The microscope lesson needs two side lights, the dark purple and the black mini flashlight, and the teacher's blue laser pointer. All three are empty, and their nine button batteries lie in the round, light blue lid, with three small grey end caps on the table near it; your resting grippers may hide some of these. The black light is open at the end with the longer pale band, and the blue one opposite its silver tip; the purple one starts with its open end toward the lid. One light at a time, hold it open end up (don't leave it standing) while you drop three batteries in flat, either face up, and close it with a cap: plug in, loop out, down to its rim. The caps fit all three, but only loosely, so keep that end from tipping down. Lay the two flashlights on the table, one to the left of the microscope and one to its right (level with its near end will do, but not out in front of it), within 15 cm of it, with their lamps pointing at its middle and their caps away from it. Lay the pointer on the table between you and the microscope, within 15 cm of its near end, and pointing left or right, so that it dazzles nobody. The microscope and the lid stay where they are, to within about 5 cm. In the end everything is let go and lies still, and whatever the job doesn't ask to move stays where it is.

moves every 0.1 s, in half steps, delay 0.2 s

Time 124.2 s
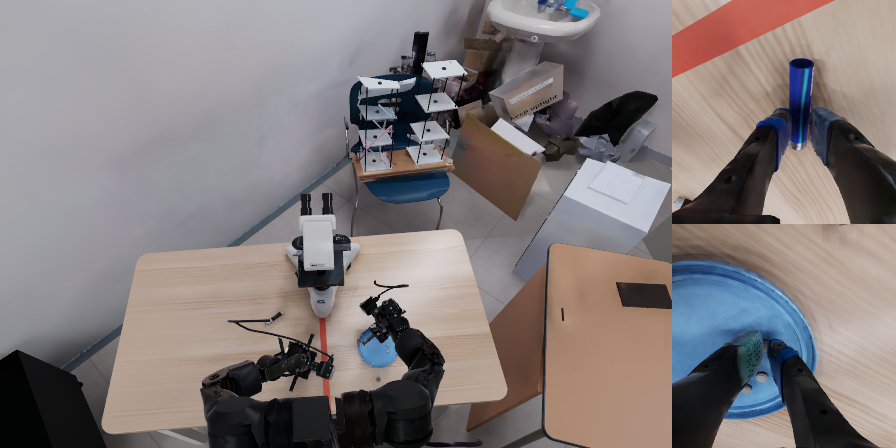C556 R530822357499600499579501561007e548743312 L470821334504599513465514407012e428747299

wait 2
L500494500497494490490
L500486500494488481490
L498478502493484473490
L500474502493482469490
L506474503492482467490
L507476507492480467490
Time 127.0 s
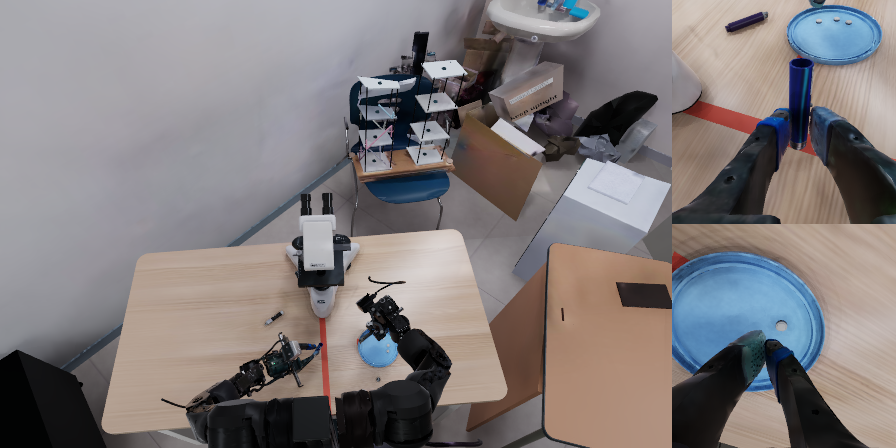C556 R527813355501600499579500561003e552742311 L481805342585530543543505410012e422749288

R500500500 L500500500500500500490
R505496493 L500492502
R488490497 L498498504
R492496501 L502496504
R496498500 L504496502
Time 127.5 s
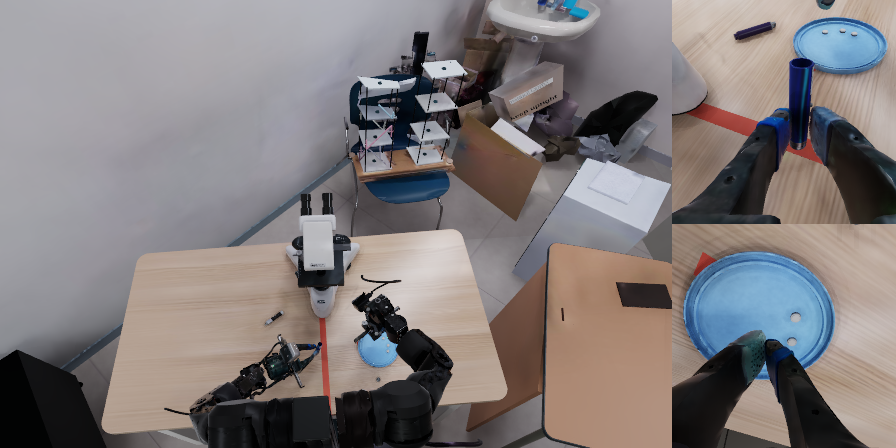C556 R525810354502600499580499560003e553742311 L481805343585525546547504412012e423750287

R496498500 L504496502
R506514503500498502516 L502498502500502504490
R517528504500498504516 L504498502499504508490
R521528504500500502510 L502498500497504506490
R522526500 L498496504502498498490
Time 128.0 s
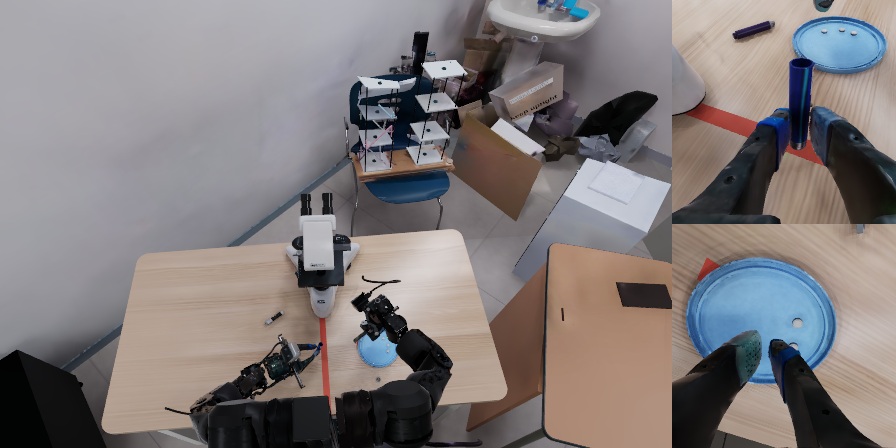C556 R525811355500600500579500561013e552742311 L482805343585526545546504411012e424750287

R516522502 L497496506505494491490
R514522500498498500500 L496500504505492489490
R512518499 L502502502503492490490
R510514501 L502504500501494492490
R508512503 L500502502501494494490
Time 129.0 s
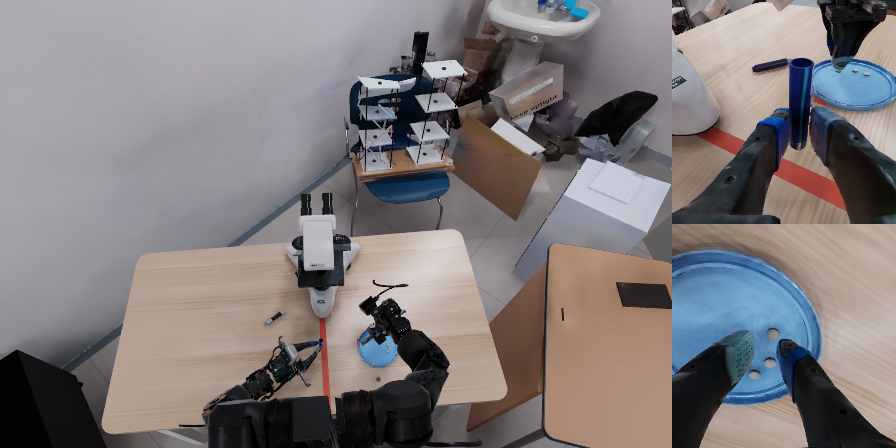C556 R530819355500600498579501561018e551743311 L484802345582505556556502417012e431753288

L496506502
L496504500
hold
hold
hold
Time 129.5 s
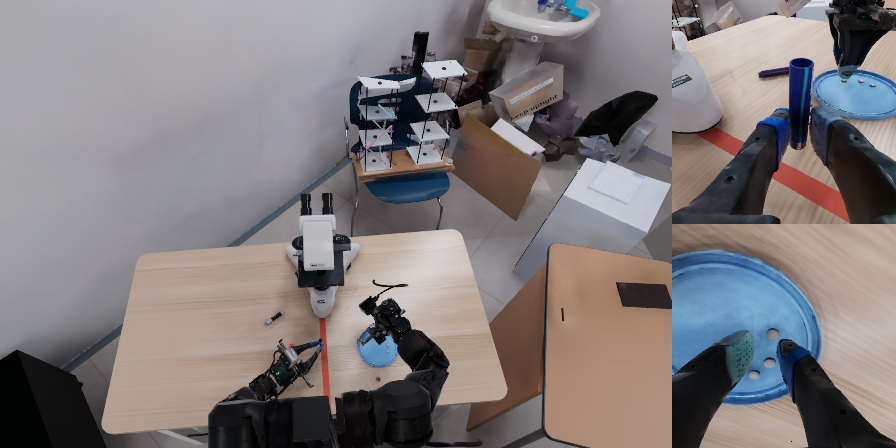C556 R530819356500600499579501561018e551743311 L483803345580500560560500420012e435755289

R502506500
R506510501
R510514499
R506510499
R502510498
R500512500
R500510498500500500493
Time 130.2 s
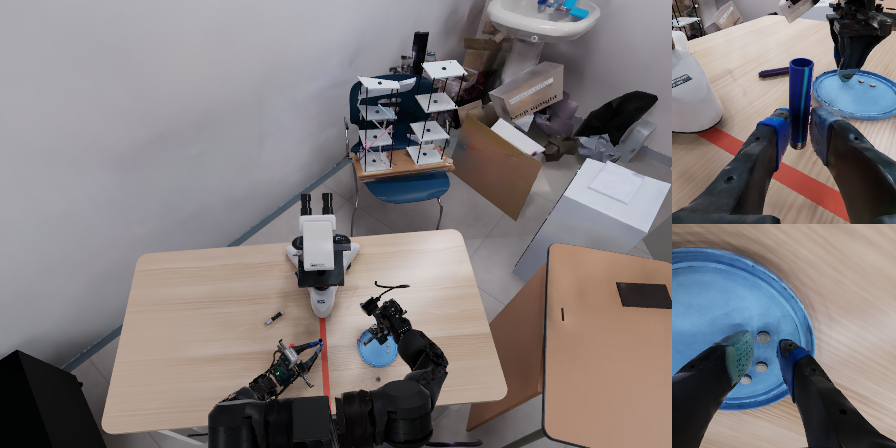C556 R531821356500600499579501561018e550743311 L483803345580500560560500420012e435755289

R500506498500502500493
R500504498500502500490
R500504498500500500494
R502504498
R502504498
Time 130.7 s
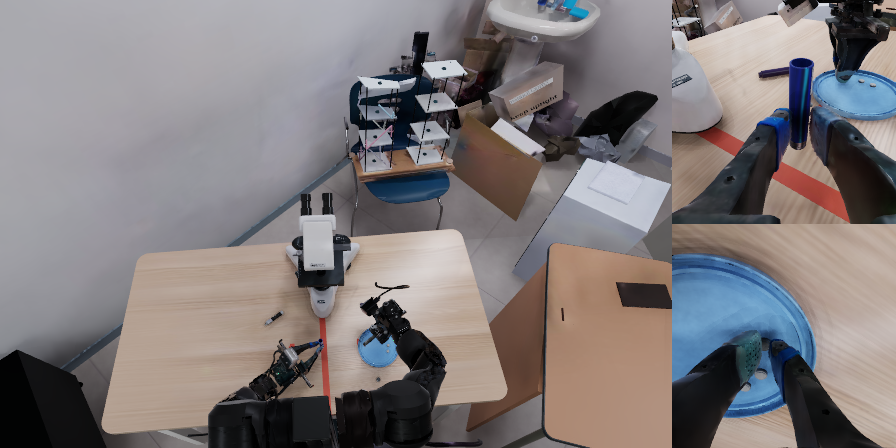C556 R531822356499600499579501562008e549743312 L483803345580500560560500420012e435755289

hold
hold
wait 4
R487462495
R471420491
R434408489
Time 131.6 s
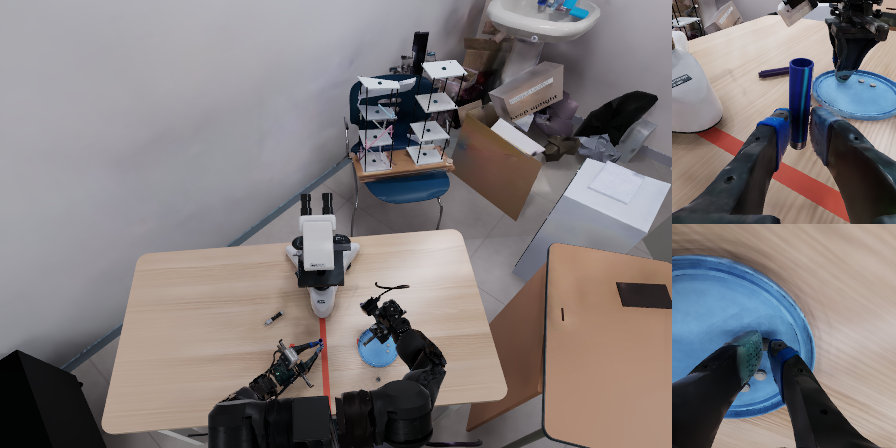C556 R531821356500600499579501562007e549743312 L483803345580500560560500420012e435755289

R412420487
R399430479
R395428479
R399426481
R401428481e471474547
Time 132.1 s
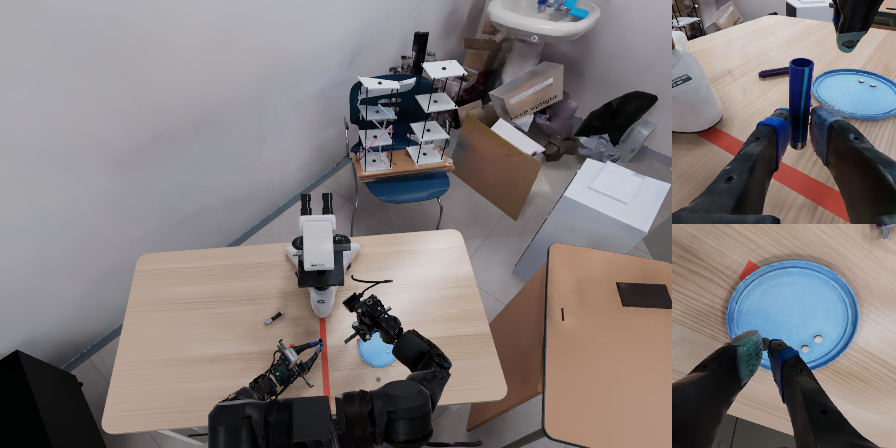C556 R515803352501600499580500560007e551742311 L483803345580500560560500420012e435755289

R410446484e472466553
R428464490
R442478488
R456486487
R467496492
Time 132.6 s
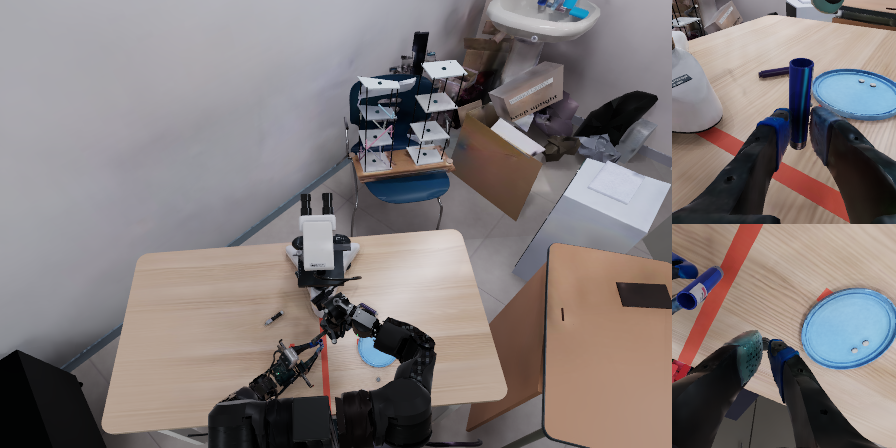C556 R494791348499600501579500561007e543738320 L483803345580500560560500420012e435755289

R471504493
R475506493e481490512
R479504496e485488512
R486502500
R488502497
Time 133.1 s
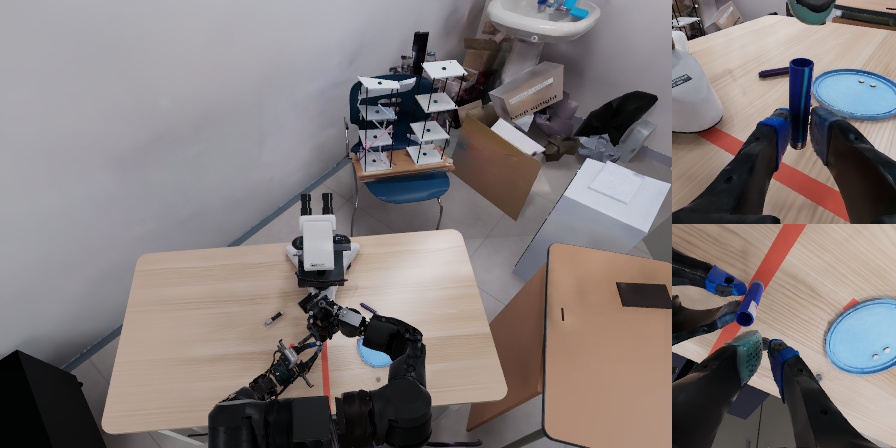C556 R486791346499600500579501562007e537737323 L483803345580500560560500420012e435755289

R488506497
R488508497
R487510495
R494506497
R498504496
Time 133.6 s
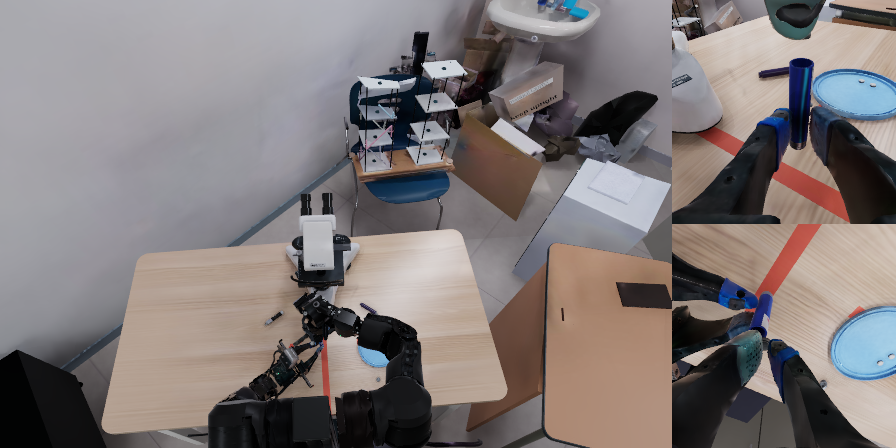C556 R483792347499600500579500562007e534737324 L483803345580500560560500420012e435755289

R500502496
R500502496
R500502496
R500502496
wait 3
R497502494
R497506492
R497504494
hold
hold
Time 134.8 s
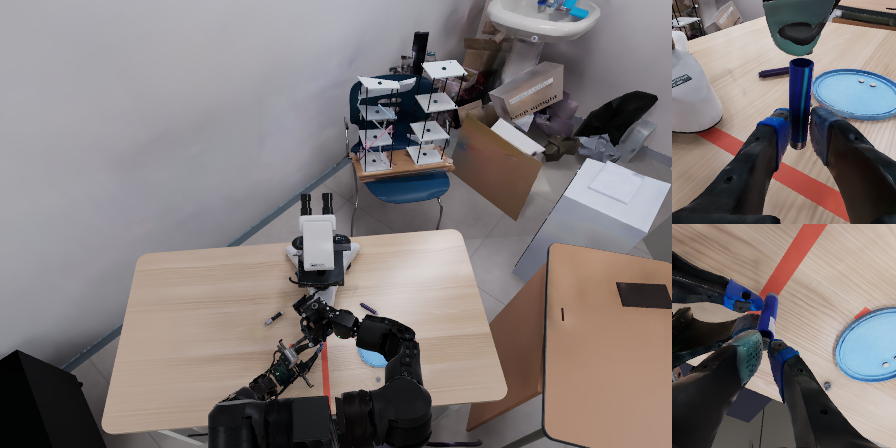C556 R482793345500600499579501562007e534737324 L483803345580500560560500420012e435755289

hold
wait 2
R500500500500500500507
R500500500500500500507
R498500500500500500505
hold
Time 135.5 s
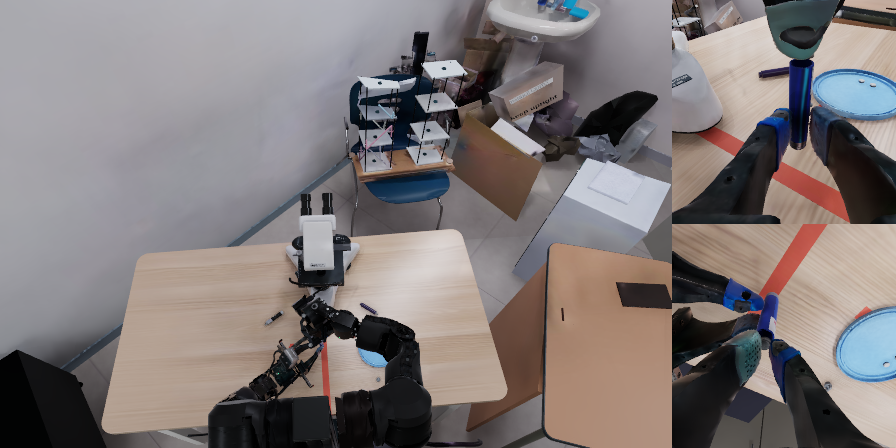C556 R482793345500600499579501561011e534737324 L483803345580500560560500420012e435755289

hold
hold
R532500503500504500505
R561502505500506500505
R579504506498508500500
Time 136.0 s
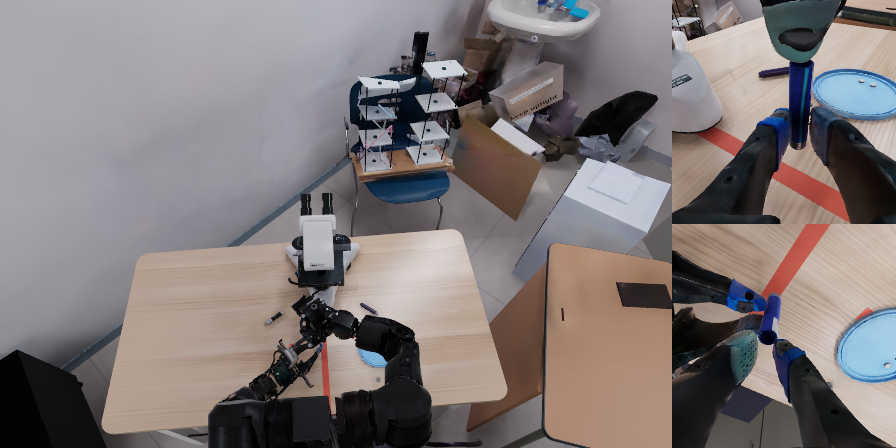C556 R482793345499600500579501562014e535737323 L483803345580500560560500420012e435755289

R573514502498508500500
R566524499500506502500
R568532495498506500500
R544520495
R542518495498506500500
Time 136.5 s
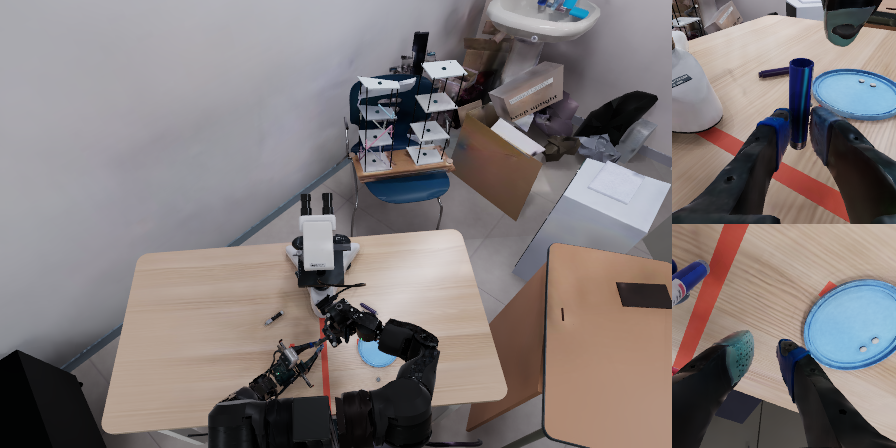C556 R499797347500600500582500557018e547737319 L483803345580500560560500420012e435755289

R552524498500506504500
R574532496498508500500
R550520497
R544520497498504500500
R552526500500506502500
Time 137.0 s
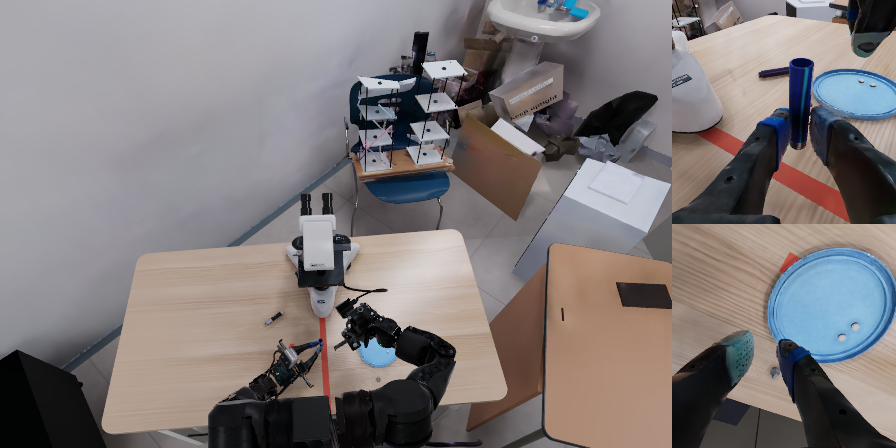C556 R512803346500600500585500553018e556737314 L483803345580500560560500420012e435755289

R576534496498510498500
R552522496498506498500
R542522497498506500500
R542524499
R550528497498506498500
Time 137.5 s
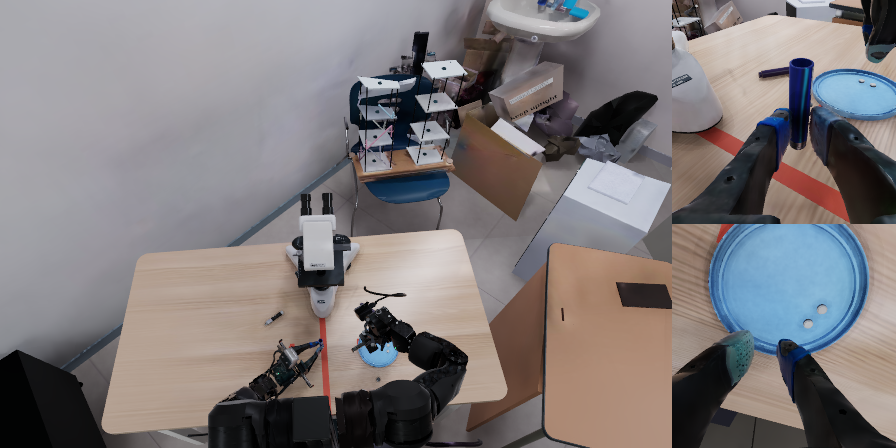C556 R524809346500600500586500550018e561736309 L483803345580500560560500420012e435755289

R548522499498508498500
R532516499
R522518500
R512520499
R506518497
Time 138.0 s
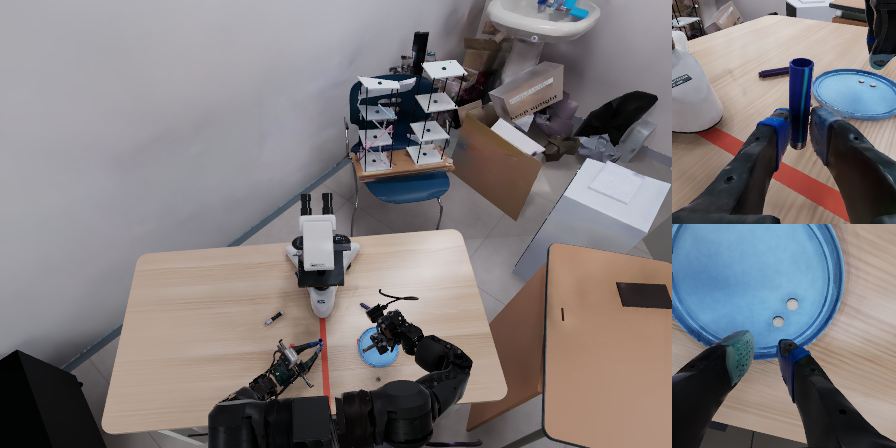C556 R532814346499600500588501548018e563736307 L483803345580500560560500420012e435755289

R500516496
R500516498
R504518498
R504516498
R504512496
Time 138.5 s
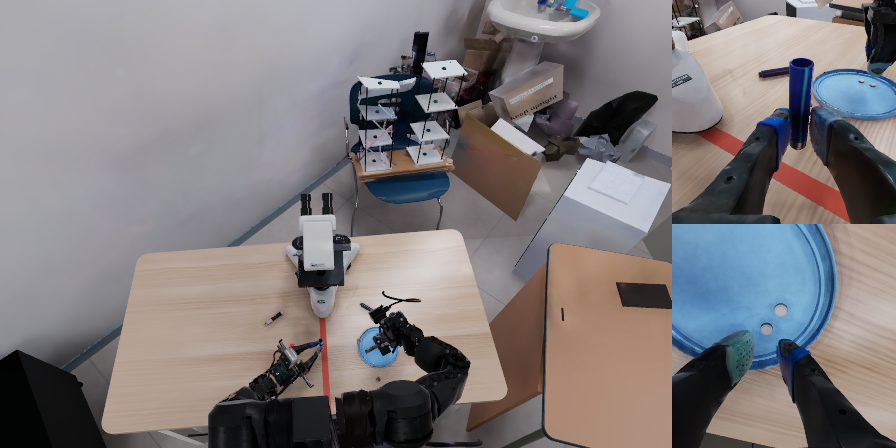C556 R534817346499600500589501546018e562737307 L483803345580500560560500420012e435755289

R502506496
R500502496
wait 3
R500508496
R500512496
R500514496
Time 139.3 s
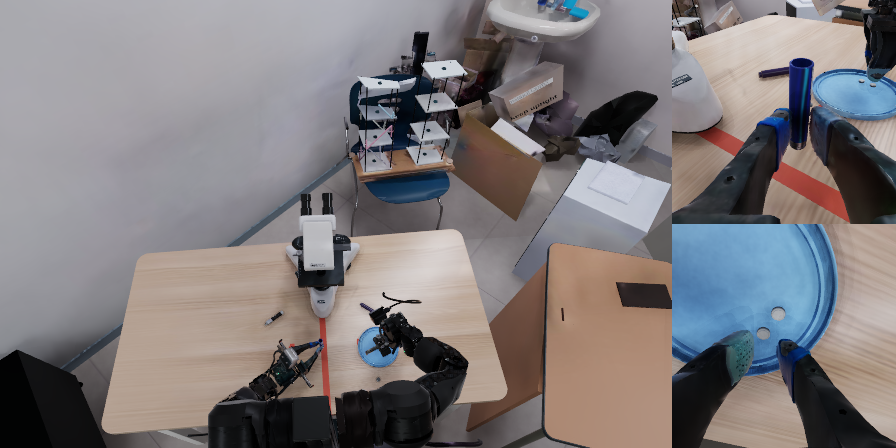C556 R534819346499600499589501546018e561738307 L483803345580500560560500420012e435755289

R500512498
R500512498
R500508500500500500493
R502506500500500500493
R502504500500500498490
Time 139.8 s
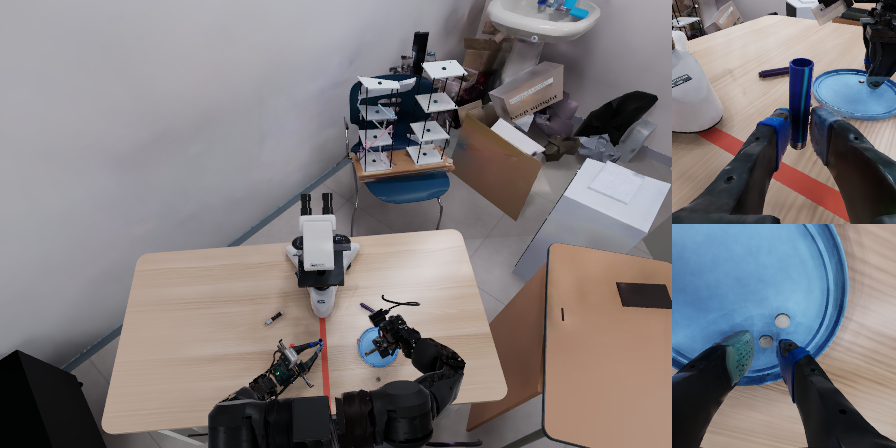C556 R534822346499600499589501547017e560739307 L483803345580500560560500420012e435755289

R504502502502502498494
R508502503
R508502503
R506502501
R506502501
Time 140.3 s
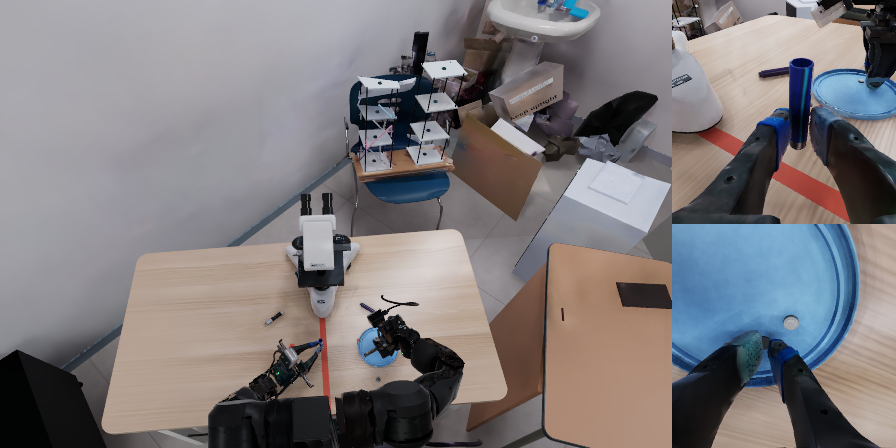C556 R533822345498600499588502547008e559739307 L483803345580500560560500420012e435755289

R506502501
R506502501
R506502501
R506502501
R504502502
R504502502
R506502501
R506502501
R490462503502496498500
R472422503502492498500
R434410505500488502500
R409420514502488504500
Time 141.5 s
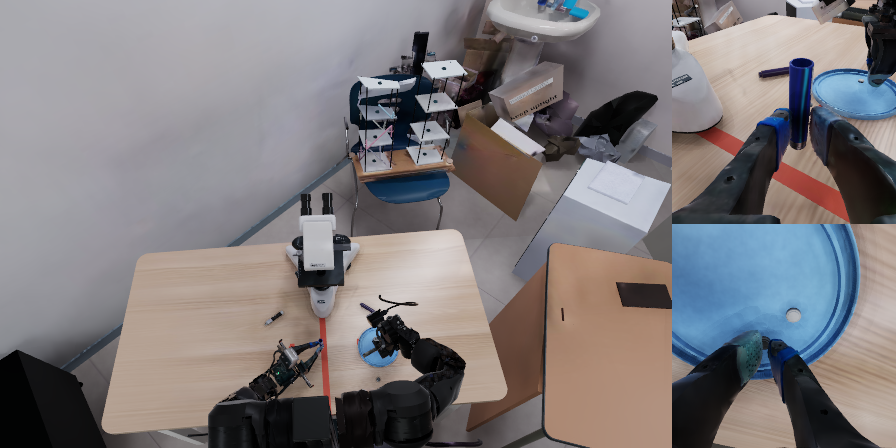C556 R532819344500600498588501548008e560739308 L483803345580500560560500420012e435755289

R397428511502488504500
R394430509502486502500
R396432509502486502500
R396432509502488502500
R410448506502492502500
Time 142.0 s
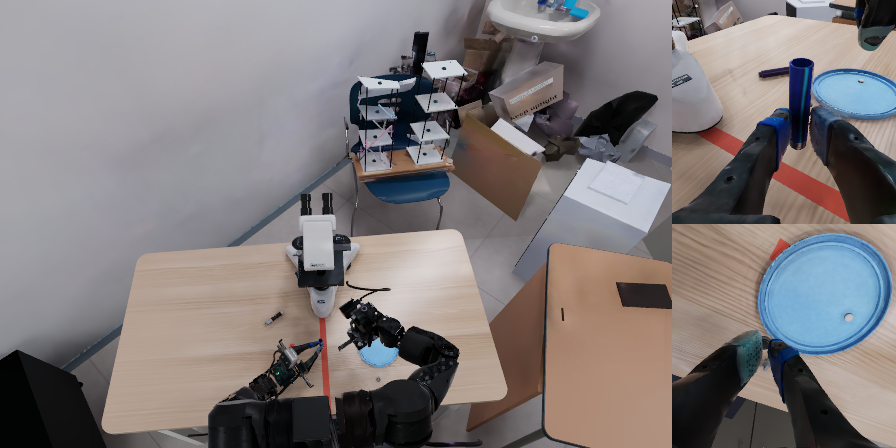C556 R512801346500600498583501556008e555737314 L483803345580500560560500420012e435755289

R424464504502494502500
R442478500
R458484503500498498500
R466496500
R472504499
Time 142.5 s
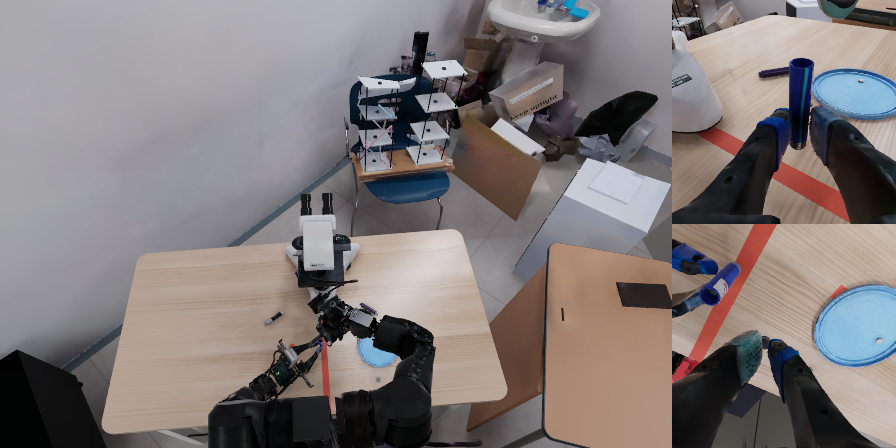C556 R492791346499600499579501561008e543736322 L483803345580500560560500420012e435755289

R476506499
R482506500
R486504502
R488504501
R488506501
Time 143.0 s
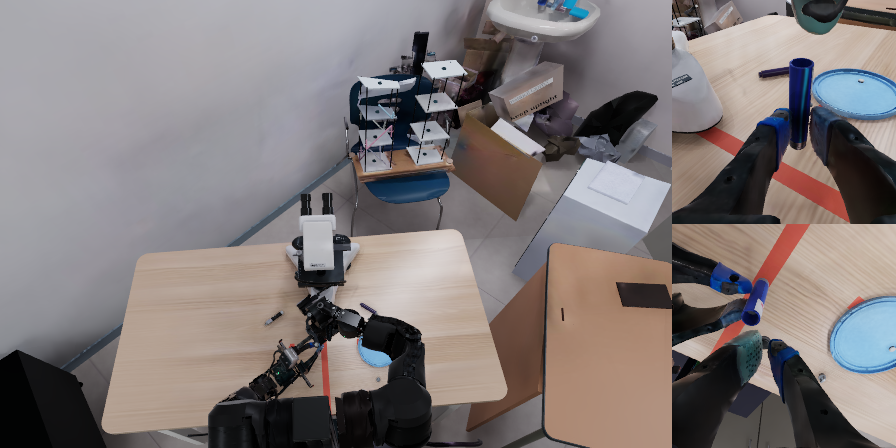C556 R485792345500600499579501562008e537737323 L483803345580500560560500420012e435755289

R490508501
R490510501
R494508501
R498504500
hold
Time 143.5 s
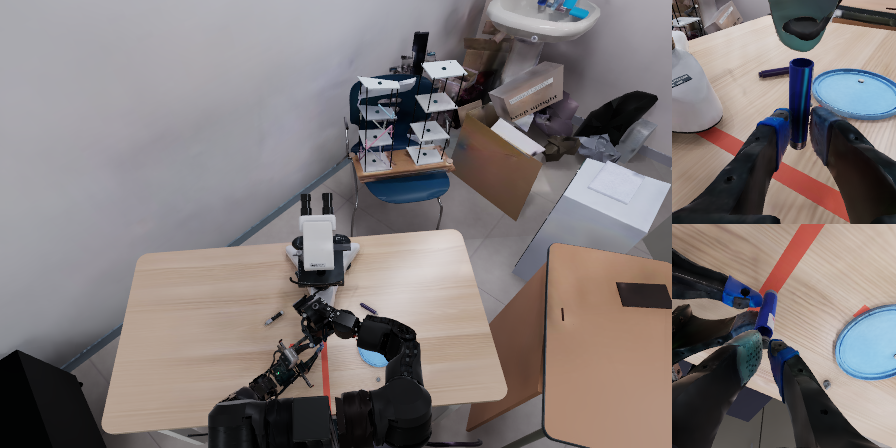C556 R483793345500600499579501562008e534737324 L483803345580500560560500420012e435755289

hold
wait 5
R500500500500500500507
R500500500500500500507
R500500500500500500505
hold
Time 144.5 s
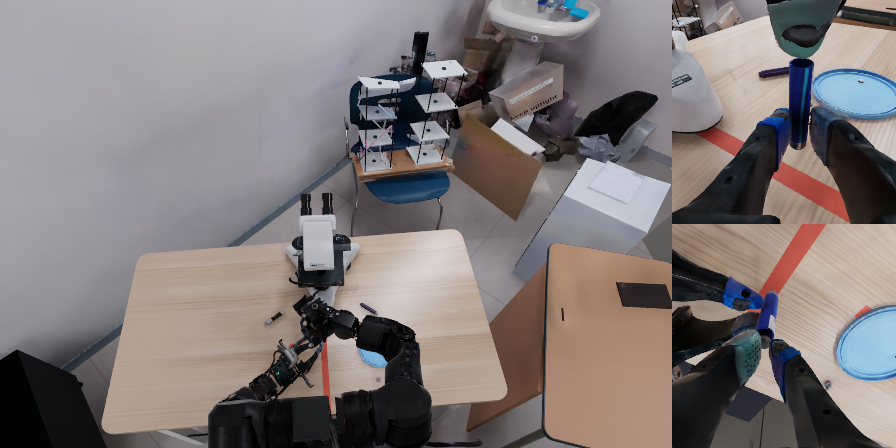C556 R483793345500600499579501561011e534737323 L483803345580500560560500420012e435755289

hold
hold
R530500503500500500505
R559502506500500500505
R579504507
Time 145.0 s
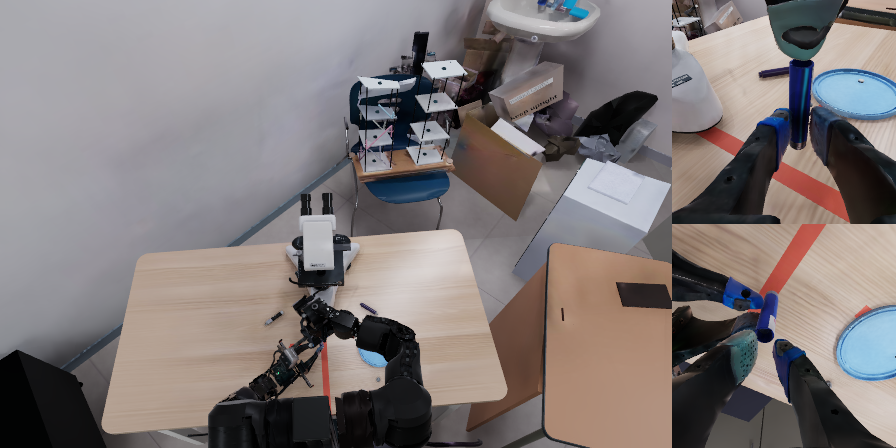C556 R483793345500600499579500562014e535737323 L483803345580500560560500420012e435755289

R573512506
R565522503
R568530501
R544520499
R544520501
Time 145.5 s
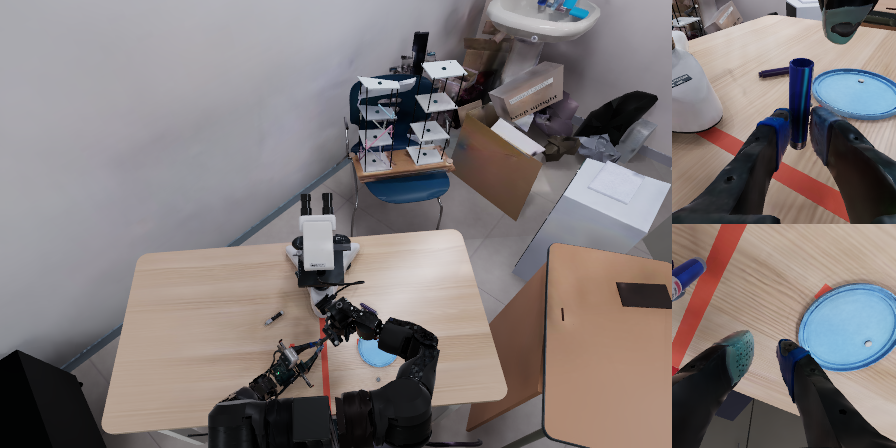C556 R500797347500600500579500561018e547737320 L483803345580500560560500420012e435755289

R551524503
R573532502
R550522501
R546520501
R553524504
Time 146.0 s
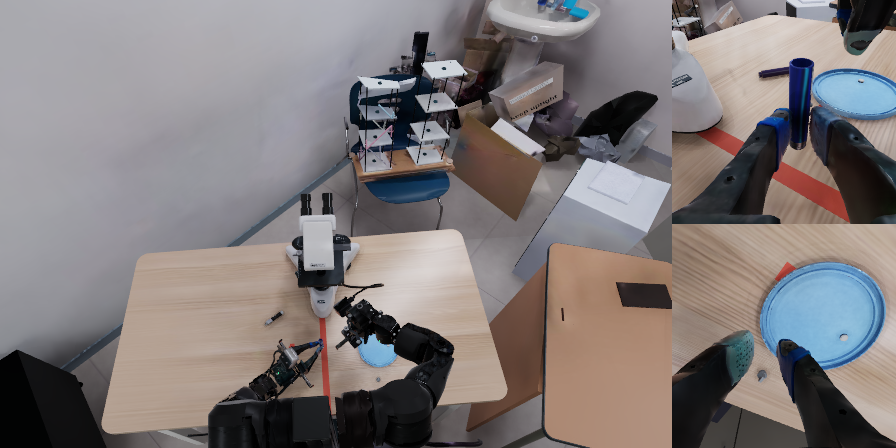C556 R513803348501600500579500562018e555736315 L483803345580500560560500420012e435755289

R575532504
R554522500
R544522499
R543524503
R546526501
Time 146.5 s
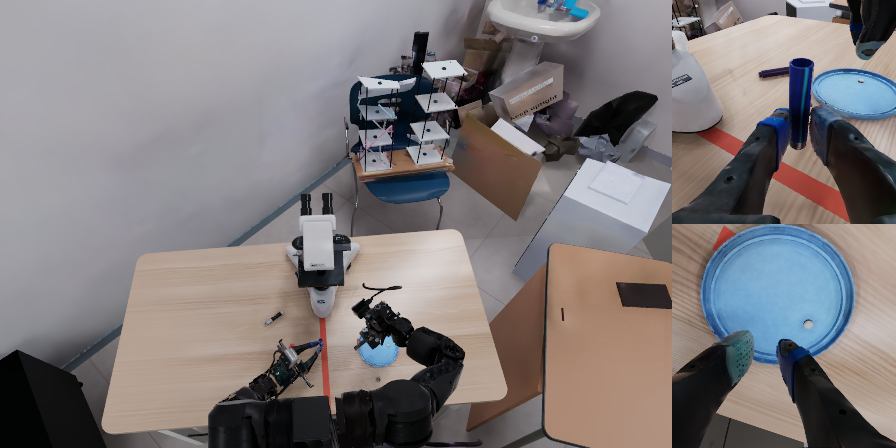C556 R525809349500600500579500562018e560736312 L483803345580500560560500420012e435755289

R546522501e508506485
R534516500e504508485
R520518500
R508518499
R508518497
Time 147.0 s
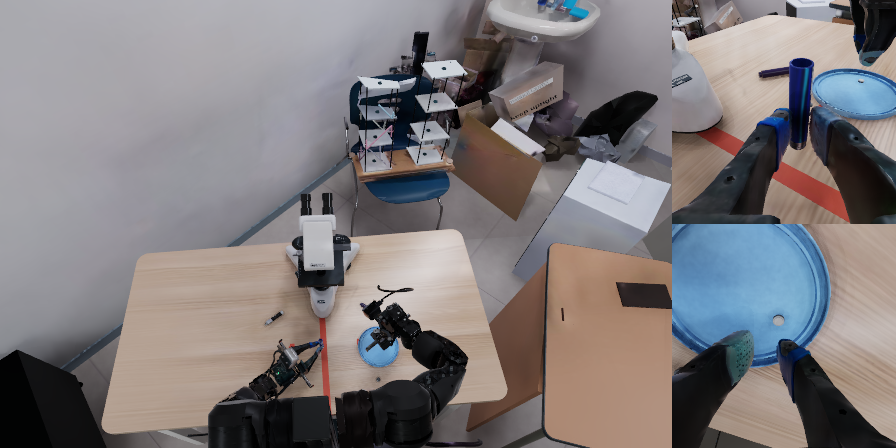C556 R533814350500600499579501562018e561736310 L483803345580500560560500420012e435755289

R500516498
R502516498
R504516498
R504516496
R502510496
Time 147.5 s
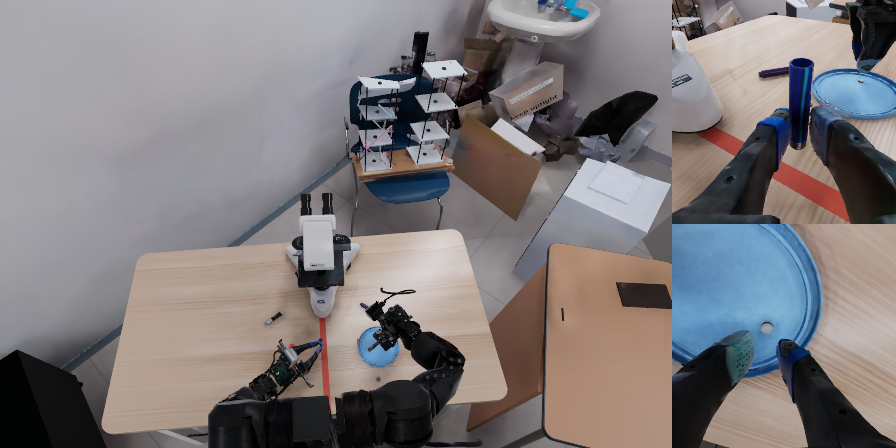C556 R534817351500600500580500561018e559738310 L483803345580500560560500420012e435755289

R500506496
hold
hold
hold
hold
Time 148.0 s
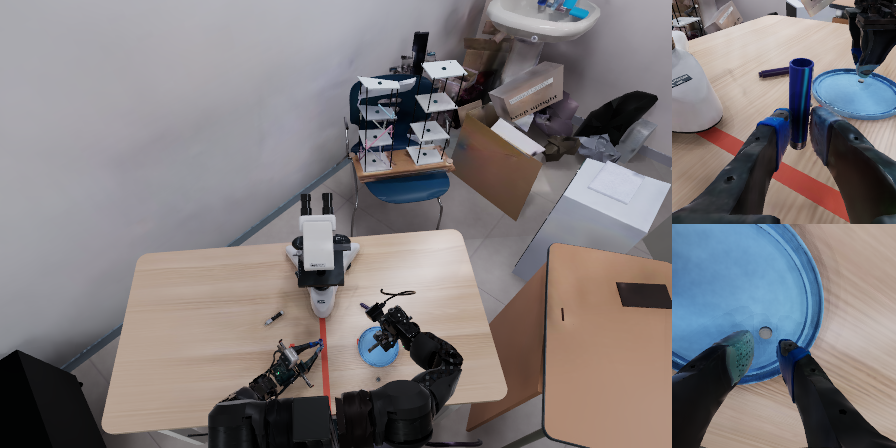C556 R535819350500600500580500561018e559738310 L483803345580500560560500420012e435755289

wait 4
R500506500
R502512500
R502512500
R502510500
R500510500
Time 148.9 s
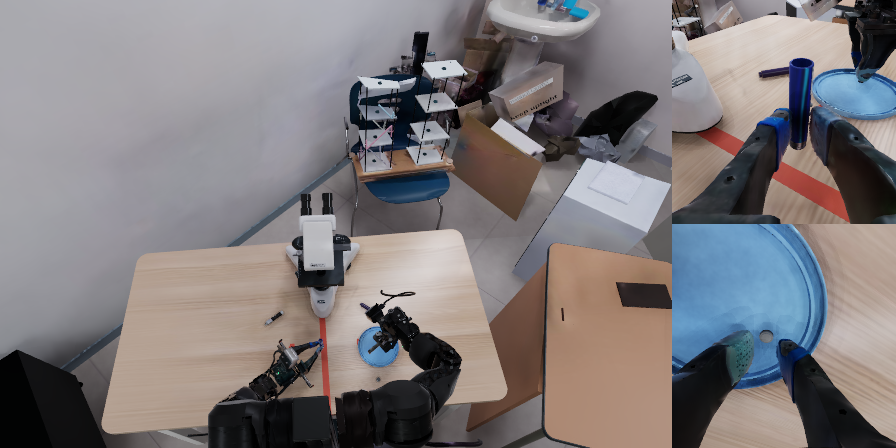C556 R535821350500600499579501561018e558739310 L483803345580500560560500420012e435755289

R500508500500500500493
R502504500500500500493
R502502500500500500490
R504502502500502500494
R506502501
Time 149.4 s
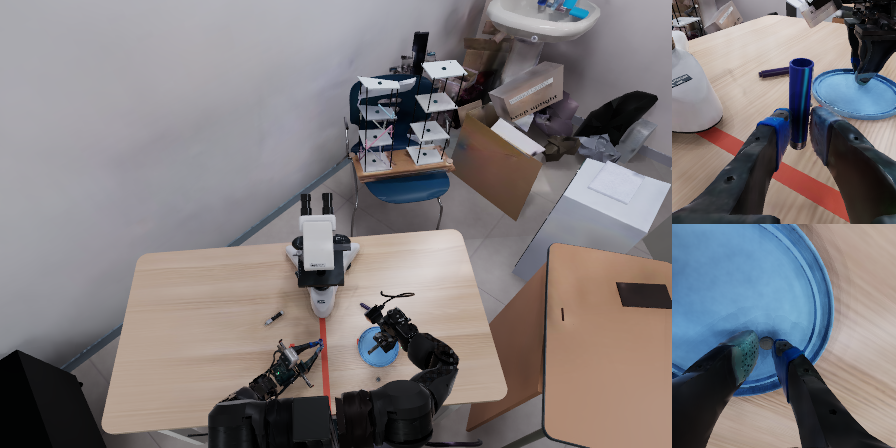C556 R534822350499600499578502562010e557739310 L483803345580500560560500420012e435755289

R506502501
R506502501
R506502501
R506502503
R506502503
R506502501
R506502501
R506502501
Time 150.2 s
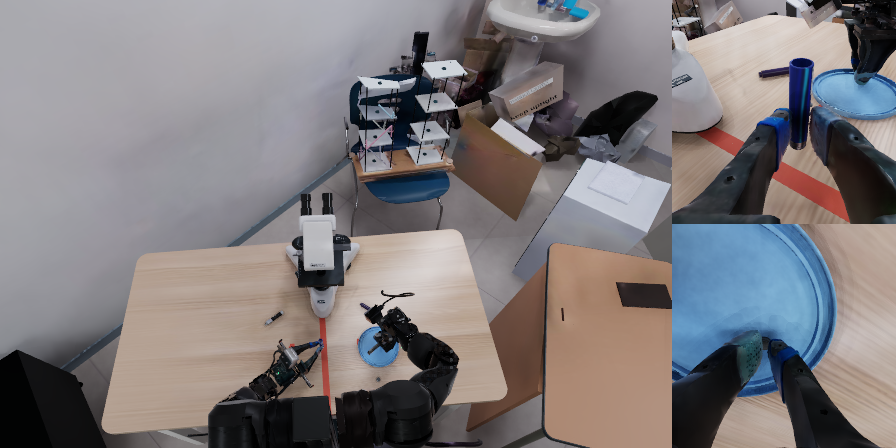C556 R534822350498600498578503562008e557739310 L483803345580500560560500420012e435755289

R506502501
R506502501
R506502501
R490462501
R474420499
R434410499
R406418504
R391428500
R389428500
R395430499
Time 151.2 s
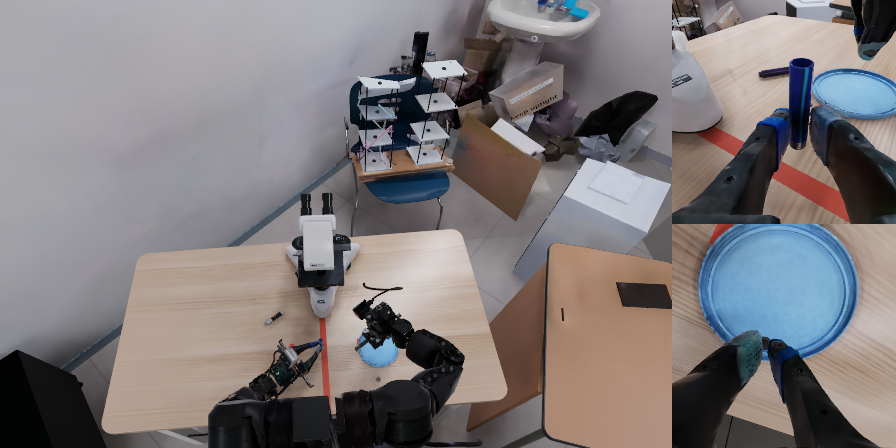C556 R522807348501600498580501561008e558737312 L483803345580500560560500420012e435755289

R397430499
R407446496
R423464496
R439476497e459484531
R455482497e469482528
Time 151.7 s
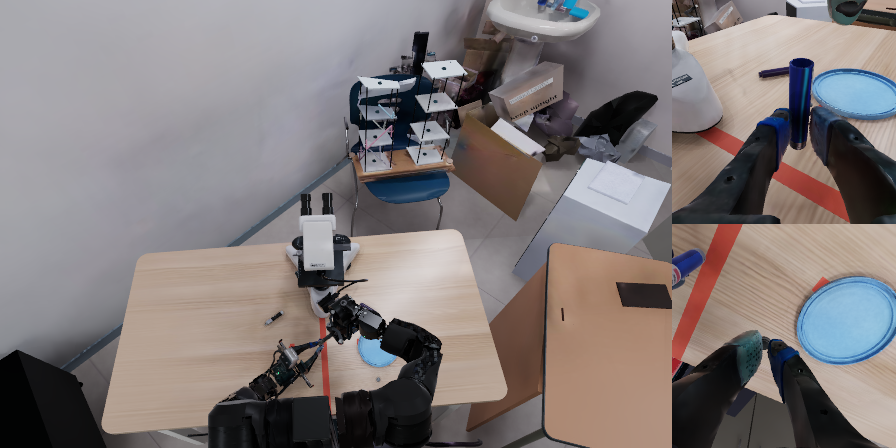C556 R498793347499600499579502561008e547737319 L483803345580500560560500420012e435755289

R466492502
R470504501
R474506499
R480504500
R484504500
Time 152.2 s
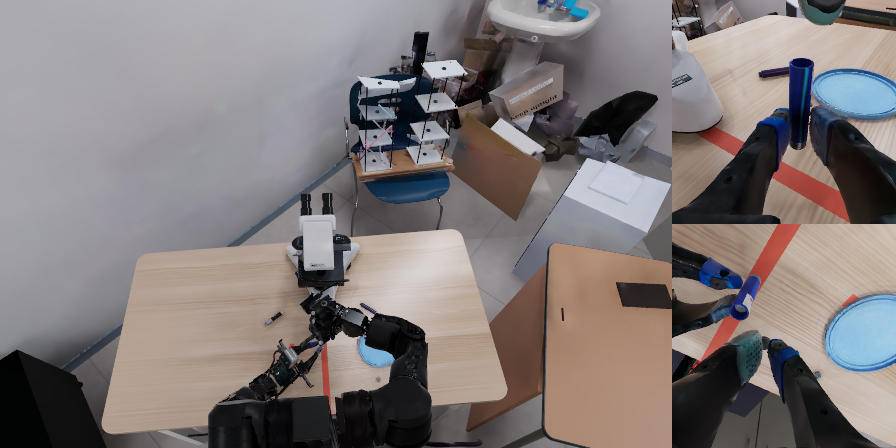C556 R487791346499600498579502562008e539736324 L483803345580500560560500420012e435755289

R486502502
R490506501
R490508501
R490510501
R494506499
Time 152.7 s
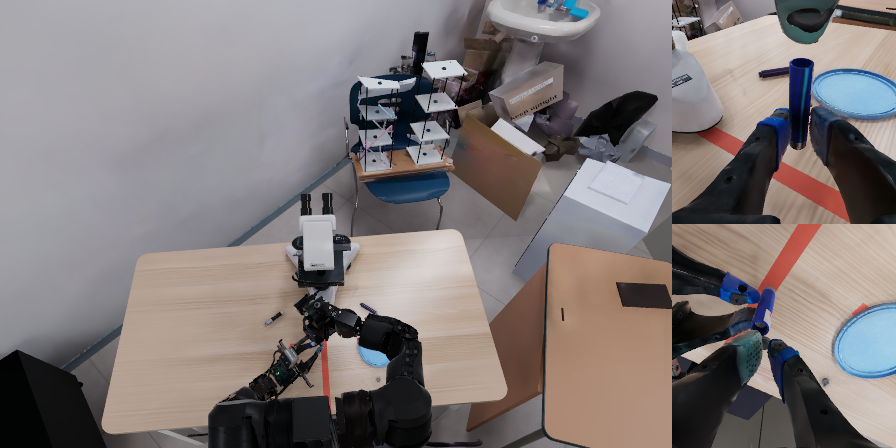C556 R483792346499600499579501562008e535737324 L483803345580500560560500420012e435755289

hold
hold
hold
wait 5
R500500500500500500507
R500500500500500500507
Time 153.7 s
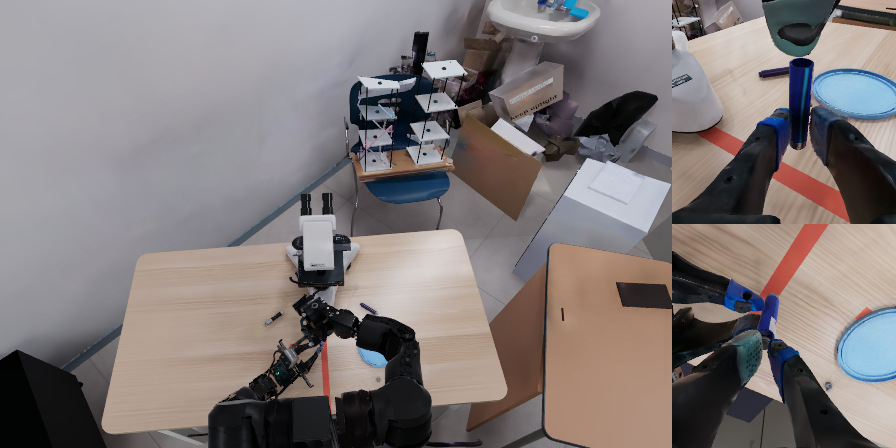C556 R482793346499600499579501561008e534737324 L483803345580500560560500420012e435755289

R500500500500500500505
hold
hold
hold
hold
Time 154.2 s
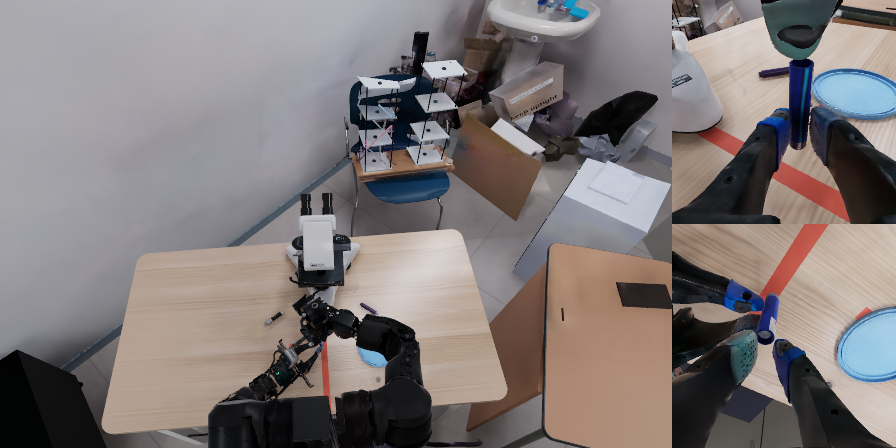C556 R482793346499600499579501561013e535737324 L483803345580500560560500420012e435755289

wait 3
R530500497500500500507
R559500492500500500507
R569500490
R558508480
R553518468
R550524462
R556526464
